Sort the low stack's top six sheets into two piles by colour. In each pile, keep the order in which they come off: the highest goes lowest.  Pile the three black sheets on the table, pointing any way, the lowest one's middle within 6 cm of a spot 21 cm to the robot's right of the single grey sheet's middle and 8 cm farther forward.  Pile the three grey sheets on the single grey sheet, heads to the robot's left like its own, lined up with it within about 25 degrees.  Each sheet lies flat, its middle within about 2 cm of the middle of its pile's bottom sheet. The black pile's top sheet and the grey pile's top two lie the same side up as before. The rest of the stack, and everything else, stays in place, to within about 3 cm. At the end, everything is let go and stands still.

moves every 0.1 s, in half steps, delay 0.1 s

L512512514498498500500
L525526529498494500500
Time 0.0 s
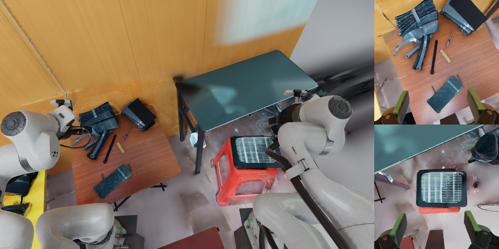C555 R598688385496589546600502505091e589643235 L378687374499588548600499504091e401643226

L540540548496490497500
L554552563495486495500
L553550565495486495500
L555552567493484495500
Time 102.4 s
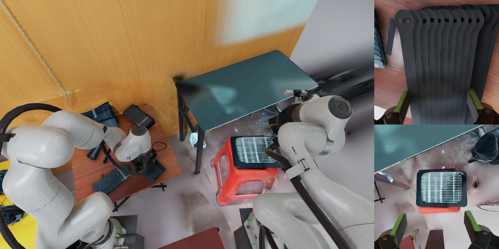C555 R598688385496589546600502505091e589643235 L435781371495599490566511574089e387626325

L528500546513500498490
L528494546511500498490
L526490545511500498490
L526488545511500498490
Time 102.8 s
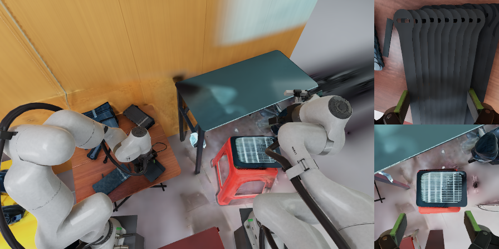C555 R598688385496589546600502505091e589643235 L435783371495599491566510574089e387627326

L526488545511500498490
L526488545511500498490
L523490539508500499490
L516492525506500499490
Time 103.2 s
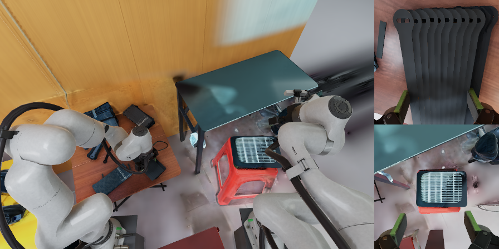C555 R598688385496589546600502505091e589643235 L438782375496600494566507574089e387628327

L506496511
hold
L496500499
L496500497
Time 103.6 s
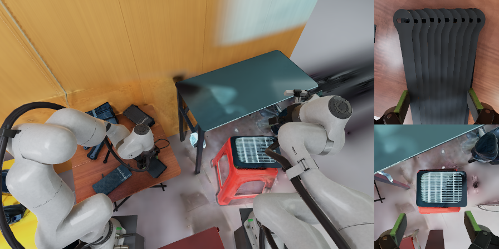C555 R598688385496589546600502505091e589643235 L439781377496600495566506575089e388628328

hold
hold
hold
hold
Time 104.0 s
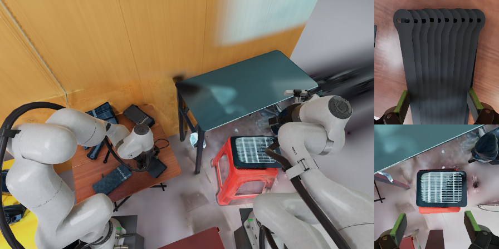C555 R598688385496589546600502505091e589643235 L439782377496600495566506575089e388628328

L499500496
L499500496
hold
hold
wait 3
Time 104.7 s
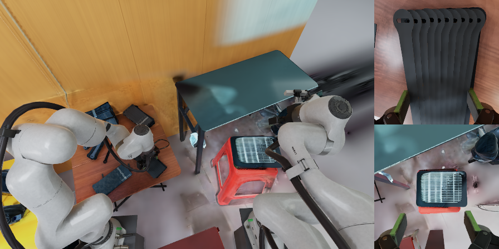C555 R598688385496589546600502505091e589643235 L439782376496600495566506574089e388628328

hold
hold
L498498502502500502514
L498498502
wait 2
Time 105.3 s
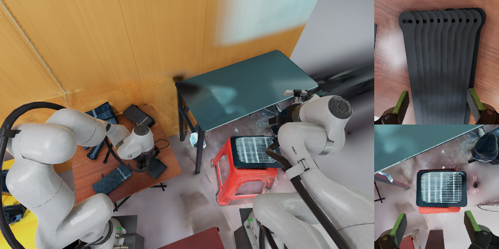C555 R598688385496589546600502505091e589643235 L439782377496600495566506575091e388628328

hold
hold
hold
hold
